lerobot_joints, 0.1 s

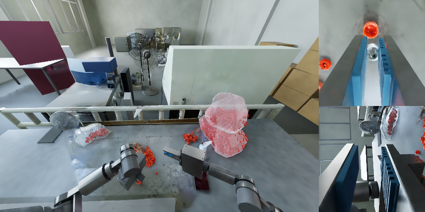R joints 104 -76 44 112 39 -31 -108, 333 -37 246, 48 86 -17, -7 -16 -99, 18. L joints -105 -102 152 -96 -9 113 54, 283 122 44, 0 0 -100, -87 50 0, 8. Torso joints 166. Base. Camera 55 -1 727, 80 0 -61, 1 -100 0
{"right_j1.pos": 103.9, "right_j2.pos": -75.8, "right_j3.pos": 44.2, "right_j4.pos": 111.6, "right_j5.pos": 38.6, "right_j6.pos": -31.2, "right_j7.pos": -107.8, "right_grip.pos": 24, "left_j1.pos": -105.5, "left_j2.pos": -101.8, "left_j3.pos": 152.3, "left_j4.pos": -95.8, "left_j5.pos": -8.8, "left_j6.pos": 112.8, "left_j7.pos": 53.7, "left_grip.pos": 11, "t1.pos": 166.0, "forward.pos": 0.0, "left.pos": 0.0, "turn_left.pos": 0.0}

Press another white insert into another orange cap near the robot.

{"right_j1.pos": 111.6, "right_j2.pos": -70.2, "right_j3.pos": 34.0, "right_j4.pos": 108.6, "right_j5.pos": 36.8, "right_j6.pos": -29.1, "right_j7.pos": -115.0, "right_grip.pos": 25, "left_j1.pos": -105.5, "left_j2.pos": -101.8, "left_j3.pos": 152.3, "left_j4.pos": -95.8, "left_j5.pos": -8.8, "left_j6.pos": 112.8, "left_j7.pos": 53.7, "left_grip.pos": 4, "t1.pos": 166.0, "forward.pos": -0.1, "left.pos": 0.0, "turn_left.pos": 0.0}
